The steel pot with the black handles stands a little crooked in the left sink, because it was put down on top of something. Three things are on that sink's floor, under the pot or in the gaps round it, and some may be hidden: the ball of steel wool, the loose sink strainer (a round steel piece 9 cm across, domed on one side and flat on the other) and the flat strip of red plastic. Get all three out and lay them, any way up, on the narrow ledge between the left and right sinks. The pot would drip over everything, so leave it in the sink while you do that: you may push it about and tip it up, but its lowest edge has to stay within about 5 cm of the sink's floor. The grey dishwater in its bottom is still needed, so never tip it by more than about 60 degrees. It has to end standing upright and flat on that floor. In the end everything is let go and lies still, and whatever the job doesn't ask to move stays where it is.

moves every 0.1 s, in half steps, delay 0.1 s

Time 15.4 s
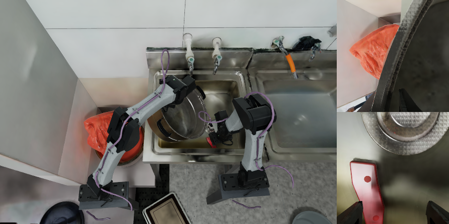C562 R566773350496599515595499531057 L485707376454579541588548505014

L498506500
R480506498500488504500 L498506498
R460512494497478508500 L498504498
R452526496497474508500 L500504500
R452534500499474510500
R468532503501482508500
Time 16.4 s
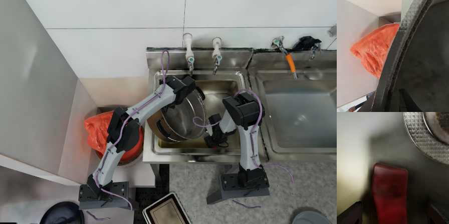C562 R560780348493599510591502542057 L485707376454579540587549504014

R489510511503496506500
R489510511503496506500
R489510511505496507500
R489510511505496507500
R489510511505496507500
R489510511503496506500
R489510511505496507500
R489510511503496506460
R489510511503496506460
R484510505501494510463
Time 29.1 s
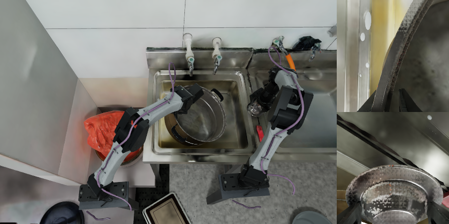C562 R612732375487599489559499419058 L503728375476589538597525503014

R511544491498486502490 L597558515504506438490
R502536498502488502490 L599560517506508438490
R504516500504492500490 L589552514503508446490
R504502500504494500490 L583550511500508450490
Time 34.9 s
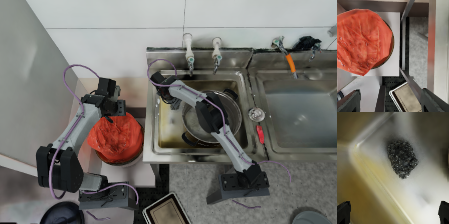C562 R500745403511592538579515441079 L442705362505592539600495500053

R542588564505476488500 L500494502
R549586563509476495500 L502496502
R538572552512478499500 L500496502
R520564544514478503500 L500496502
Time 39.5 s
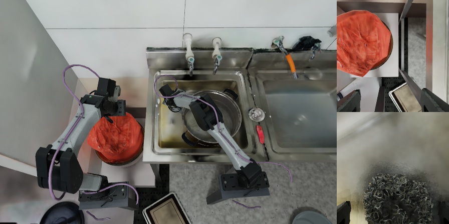C562 R509778411508590543589514456079 L442704362506592540600494499053

R502508496
R502508496
R502508496
R502508496
R502508496
R502508496498500500460
R502506496498500500460
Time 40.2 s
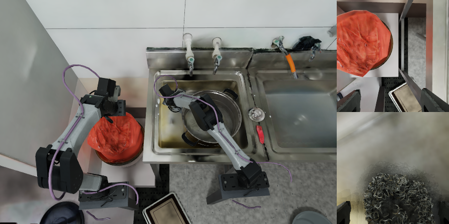C562 R509779411509590544589513455061 L442704362506592540600494499053

R500504498498500502460
R498502498498498502460
R498502498498498502462
R496500498498498502462
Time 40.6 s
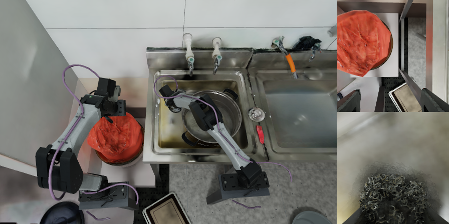C562 R509779410509590544588513455040 L442704362506592540600494499053

R498500498498498502462
R498486502
R498472504
R493446505498500500490
R487420509
R481382506504504496490
R477346510512508495490
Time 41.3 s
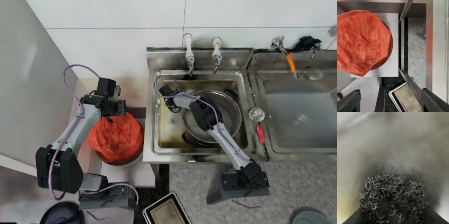C562 R510779408510592538589509455040 L442704362506592540600494499053

R474304500523512494490
R473266492535512493490
R494254473543514494490
R522266456545514494490
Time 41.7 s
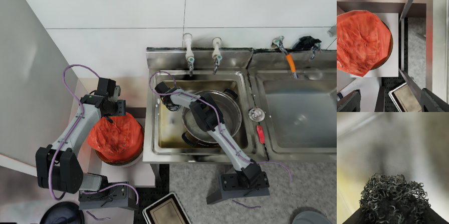C562 R507763404514590541588507453040 L442704362506592540600494499053

R565302452545514494490
R588326460544514498490
R612352480542510502490
R625364497540508506490
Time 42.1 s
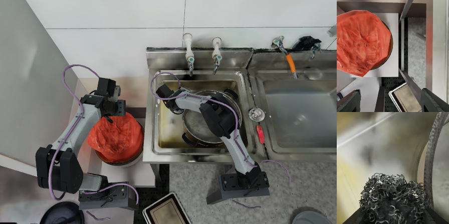C562 R516740389517584551587512452040 L442704362506592540600494499053

R655388514528506500490
R660404532524504502490
R649414545520496506490
R638424546513490507490
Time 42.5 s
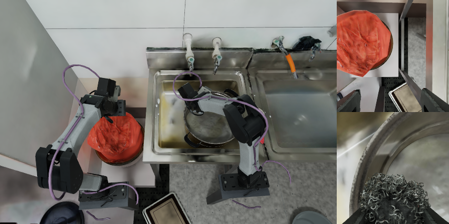C562 R541734387521583552584512447040 L442704362506592540600494499053

R632432548509486507490
R630438548507482507490
R632444546508480505490
R633446544506480505490
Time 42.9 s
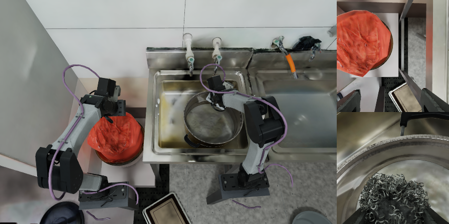C562 R570732392517586547583513446040 L442704362506592540600494499053

R633448544506478505490
R632448548506478503490
R634452552504478502490
R636466552502478500490
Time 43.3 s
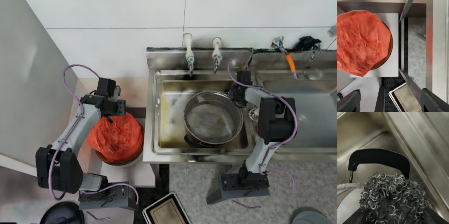C562 R591731396512589545583516447040 L442704362506592540600494499053

R623488541498478500490
R610500532496478498490
R572510524500480498490
R548512522502482496490
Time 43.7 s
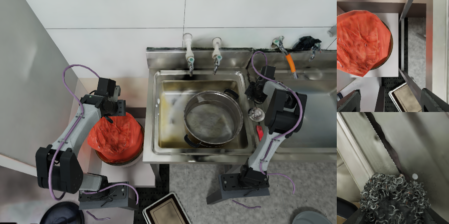C562 R615737400507591540585515449040 L442704362506592540600494499053

R522508520507486495490
R510502527511488493490
R508490525513492493490
R506488519510494495490
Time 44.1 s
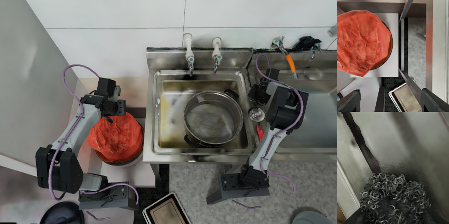C562 R617741402506591541587515453040 L442704362506592540600494499053

R505488510506496497490
R503490506504496496490
R502490504504496496490
R502490504504496496490
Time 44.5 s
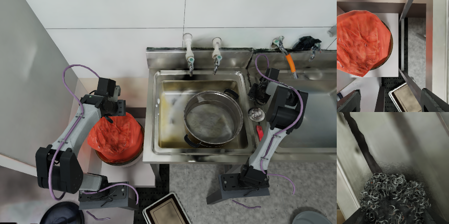C562 R617741403506591542587516454040 L442704362506592540600494499053

R502490504
R502490502
R502490500
R502490500
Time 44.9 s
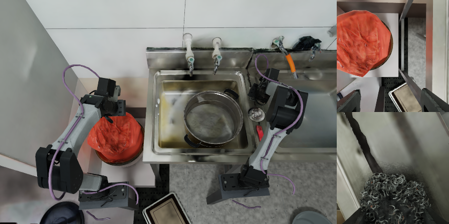C562 R617741403506590543588515456040 L442704362506592540600494499053

R500490500500500498527
R500490500500500500527
R500492500500502500524
R505496494
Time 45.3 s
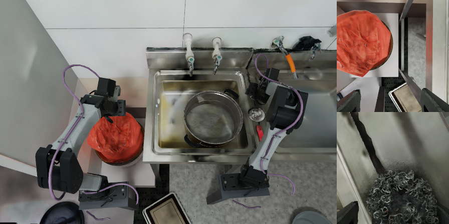C562 R616740404505590544589517457065 L442704362506592540600494499053

R502496496
R503496494
R502450496
R504404496
R504360496
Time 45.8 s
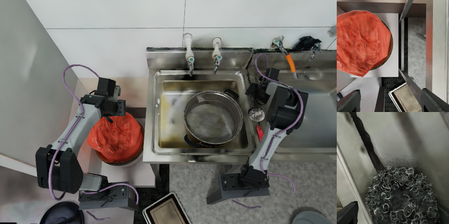C562 R616739401504592539588515455065 L442704362506592540600494499053

R507326507510500497500
R506336499510500497500
R503364484506500499500
R502422482
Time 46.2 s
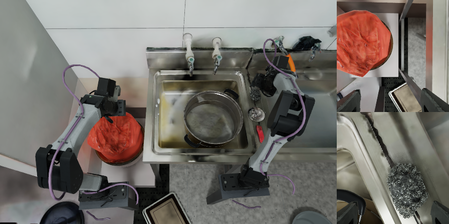C562 R616715401506590543588516456065 L442704362506592540600494499053

R501460488
R502478500
R505476509506500499500
R507474515510500497500
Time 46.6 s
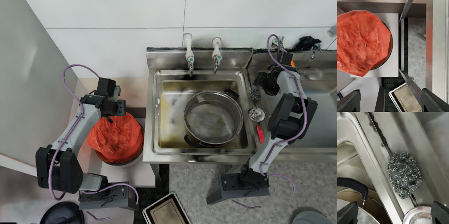C562 R616713398504592539588515455065 L442704362506592540600494499053

R509474517510500497500
R507476517510500497500
R507478515510500497500
R503484510508500497500
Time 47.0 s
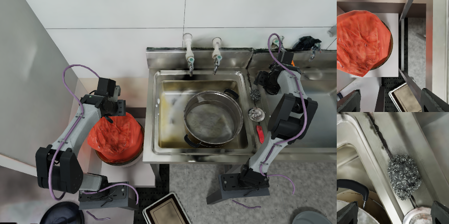C562 R617711399505591541588515455065 L442704362506592540600494499053

R501492506
hold
R500506498
R498508498
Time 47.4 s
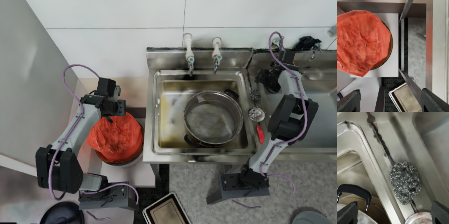C562 R617709400506589544588516456065 L442704362506592540600494499053

R498508496
R498508496
R498508496
R498508496
R498508496
R498508496
R498506498
hold
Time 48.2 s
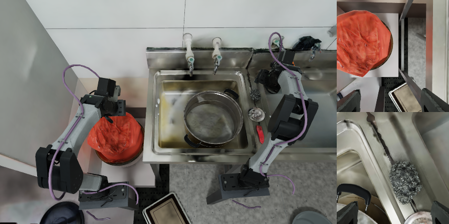C562 R617710400506590544588516455065 L442704362506592540600494499053

hold
hold
hold
hold
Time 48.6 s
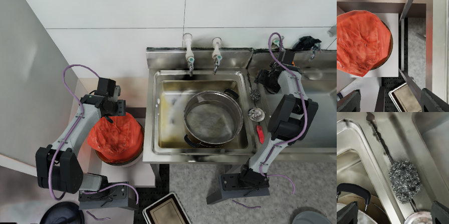C562 R617710400506590544588516455065 L442704362506592540600494499053

hold
hold
hold
hold
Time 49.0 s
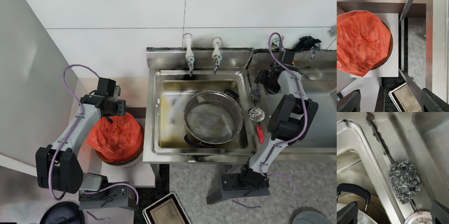C562 R617710400506590544588516455065 L442704362506592540600494499053

hold
hold
hold
hold
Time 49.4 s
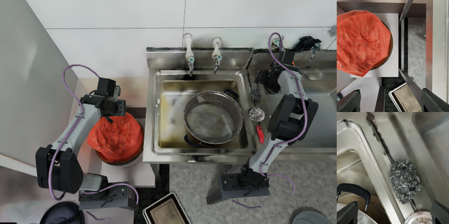C562 R617710400506590544588516455065 L442704362506592540600494499053

done
